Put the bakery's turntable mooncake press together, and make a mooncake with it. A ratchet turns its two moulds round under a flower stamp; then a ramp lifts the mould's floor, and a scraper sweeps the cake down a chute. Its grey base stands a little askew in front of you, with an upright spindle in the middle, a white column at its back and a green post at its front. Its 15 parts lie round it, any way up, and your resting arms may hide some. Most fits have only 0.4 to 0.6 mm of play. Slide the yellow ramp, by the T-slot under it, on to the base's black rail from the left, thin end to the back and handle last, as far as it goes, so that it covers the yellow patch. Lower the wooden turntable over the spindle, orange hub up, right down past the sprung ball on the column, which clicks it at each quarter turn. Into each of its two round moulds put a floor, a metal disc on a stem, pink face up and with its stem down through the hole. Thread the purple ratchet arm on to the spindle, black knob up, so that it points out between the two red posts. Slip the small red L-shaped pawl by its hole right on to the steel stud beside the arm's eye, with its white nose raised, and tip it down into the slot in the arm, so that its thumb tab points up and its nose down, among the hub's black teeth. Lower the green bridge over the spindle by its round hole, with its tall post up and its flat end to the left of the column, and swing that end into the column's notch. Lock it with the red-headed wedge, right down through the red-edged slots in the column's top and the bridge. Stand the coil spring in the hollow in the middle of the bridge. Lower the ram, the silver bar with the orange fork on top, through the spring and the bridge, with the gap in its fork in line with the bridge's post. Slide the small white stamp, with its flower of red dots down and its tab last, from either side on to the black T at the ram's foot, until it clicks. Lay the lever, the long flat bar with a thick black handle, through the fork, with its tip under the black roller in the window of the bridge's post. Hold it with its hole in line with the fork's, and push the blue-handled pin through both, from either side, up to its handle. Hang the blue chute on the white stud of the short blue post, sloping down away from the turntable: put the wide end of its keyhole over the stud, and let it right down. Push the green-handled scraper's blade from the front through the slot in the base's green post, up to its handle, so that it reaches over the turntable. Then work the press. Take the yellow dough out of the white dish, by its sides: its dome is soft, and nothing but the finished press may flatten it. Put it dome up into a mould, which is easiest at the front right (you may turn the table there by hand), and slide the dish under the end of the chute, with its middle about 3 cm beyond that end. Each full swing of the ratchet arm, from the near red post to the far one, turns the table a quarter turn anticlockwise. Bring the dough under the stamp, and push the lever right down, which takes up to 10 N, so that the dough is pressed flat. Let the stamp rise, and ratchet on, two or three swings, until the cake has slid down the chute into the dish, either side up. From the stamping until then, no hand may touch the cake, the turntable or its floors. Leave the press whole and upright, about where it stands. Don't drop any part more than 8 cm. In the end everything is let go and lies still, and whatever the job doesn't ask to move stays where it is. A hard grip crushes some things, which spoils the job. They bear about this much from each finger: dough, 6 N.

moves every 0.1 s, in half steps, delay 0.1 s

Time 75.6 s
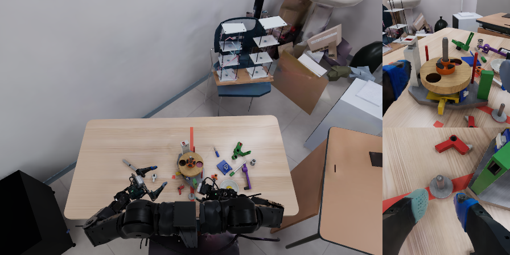C559 R496791331431569522532501595029e570723292 L462757345585497552552499415083e409717280

R494514498
R494512498502498502500
R496506498
hold
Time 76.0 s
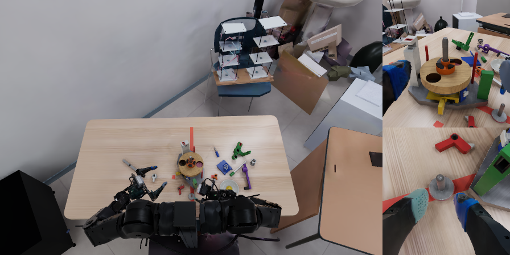C559 R495794331430568523531501595029e568725292 L462757345585497552552499415083e409717280

hold
hold
R492510506
R483518511502502498500
R483512509
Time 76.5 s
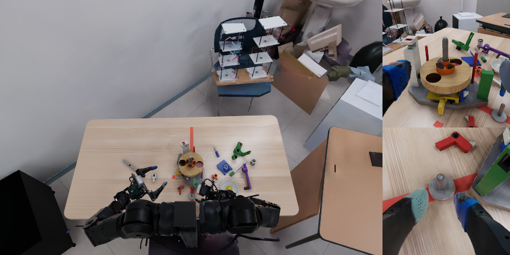C559 R494795331430568522531501595029e567726292 L462757345585497552552499415083e409717280

R483508511
R487510511
R487510509
R487506509
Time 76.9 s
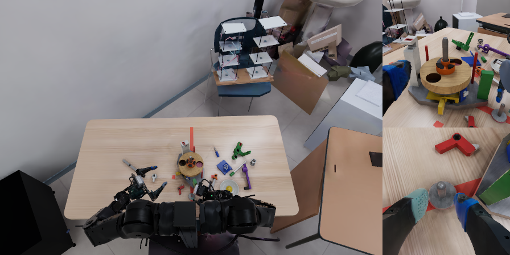C559 R492798332430568523531501595029e564728293 L462757345585497552552499415083e409717280

R489506509
R487506511
R491504510e486510495
R494502508e490508493
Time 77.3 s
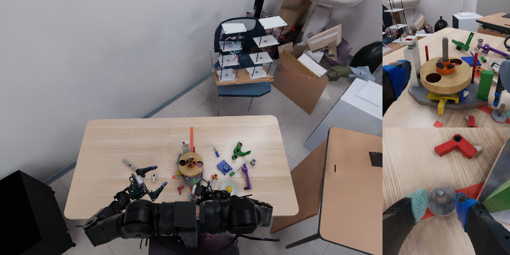C559 R490800333430568523531500595029e562730294 L462757345585497552552499415083e409717280

R496502506
R498504498498500500472
R500500498500500500472
R500500500500500500486
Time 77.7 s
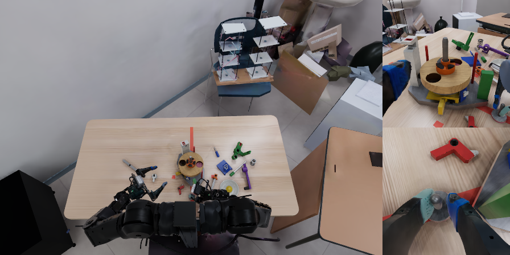C559 R489800334430568524532500595011e561731293 L462757345585497552552499415083e409717280

R502500500500500500493
R502500500500500500493
R500500500500500500493
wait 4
R502470500496502502493
R500440498492506504493
R502450500496504504493
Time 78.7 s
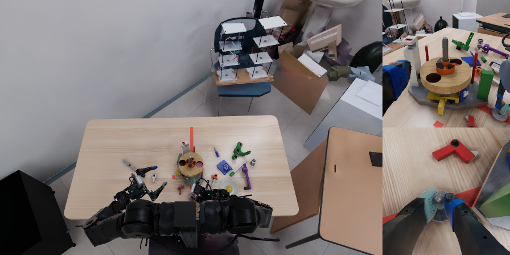C559 R489797333430568523533502595008e562730292 L462757345585497552552499415083e409717280

R506464492488510505493
R509468486473518508493
R503460486471520514493
R505462486471520512493 Le495492510
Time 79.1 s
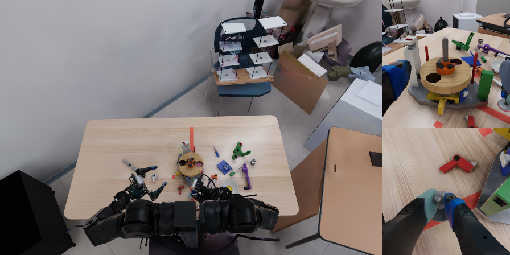C559 R489788332428566521541516590008e566727290 L462757345585497552552499415083e409717280

R505464484471518512493 Le493492512
R505464488471518514493
R506468492471520512493
R508468494471520512493
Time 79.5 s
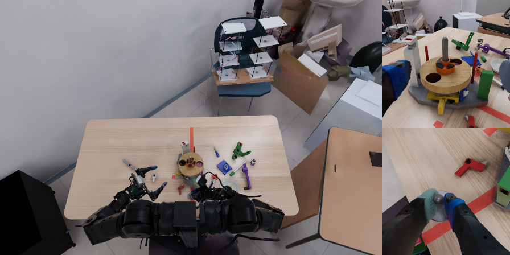C559 R489781330424563517549538578008e569724288 L462757345585498552552499415083e408716281

R506468496471520512493
R506470500471520512493
R504472502471520512493
R506472502471520512493
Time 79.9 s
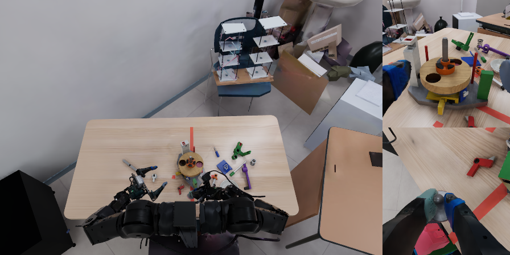C559 R490774330420558516555558560008e572722286 L462757345585497552552499415083e408716281

R506472506473518512493
R506474508473518512493e497502482 Le495494510
R503476512471520512493e491508477 Le495494512
R499476512469522516493
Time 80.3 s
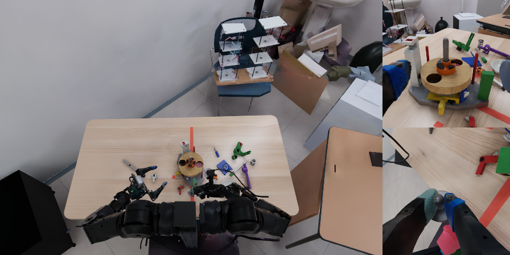C559 R492769332418555516556573539008e572722284 L462757346585497552552499415083e408716282

R497476512469520516493
R501478518471520514493
R499476522473520516493
R495476522471522518493
